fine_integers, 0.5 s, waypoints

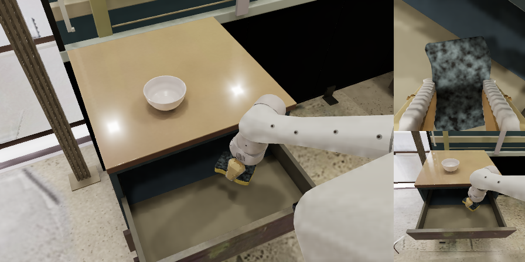R 607 -119 124, 22 7 -97, 50 -86 5, 59. Camera 124 230 939, 61 -28 -74, -42 -91 0
60729,-11913,12412,-29966,-8182,-3628,5915

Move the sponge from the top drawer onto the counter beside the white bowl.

56101,-2121,28465,-29902,-8085,-4413,1920
